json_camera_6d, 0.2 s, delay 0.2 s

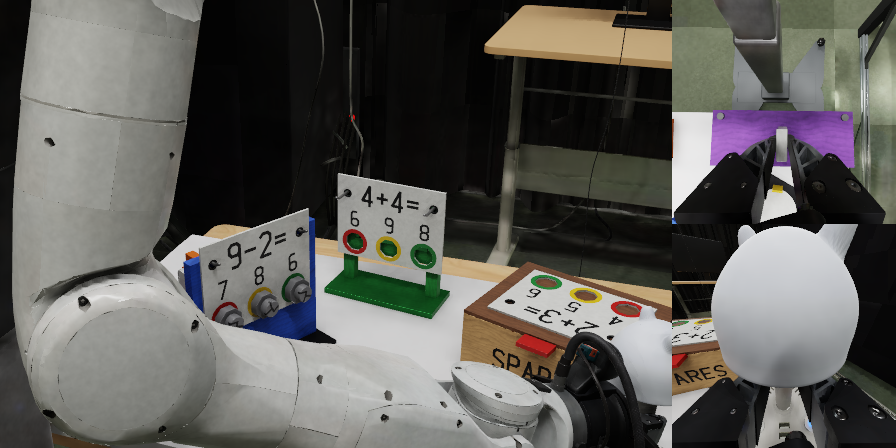R 304 194 826, 76 7 64, 59 34 -74, 22. L -279 77 935, -8 98 18, -95 -13 29, 12. Camera 611, 0 -91 -42
{"right": {"position": [0.304, 0.194, 0.826], "rotation": [0.271, -0.938, -0.215, 0.586, 0.338, -0.737], "gripper": 0.022}, "left": {"position": [-0.279, 0.077, 0.935], "rotation": [-0.312, 0.151, -0.938, -0.947, -0.129, 0.295], "gripper": 0.012}}

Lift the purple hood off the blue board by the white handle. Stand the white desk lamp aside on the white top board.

{"right": {"position": [0.304, 0.194, 0.826], "rotation": [0.271, -0.938, -0.215, 0.586, 0.338, -0.737], "gripper": 0.000}, "left": {"position": [-0.274, 0.111, 0.953], "rotation": [-0.313, 0.145, -0.939, -0.946, -0.132, 0.295], "gripper": 0.000}}
